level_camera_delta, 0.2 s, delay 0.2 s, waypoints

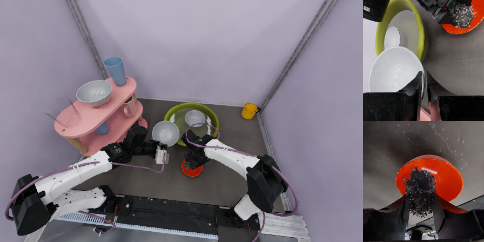R 64 754 302, 3 99 16, 48 13 -87, 36. L -66 649 345, 81 52 27, -15 64 -76, 6. Camera 827, 2 79 62, 100 -2 0

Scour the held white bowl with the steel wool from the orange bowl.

R510420510499500500464 L500500499501500500494
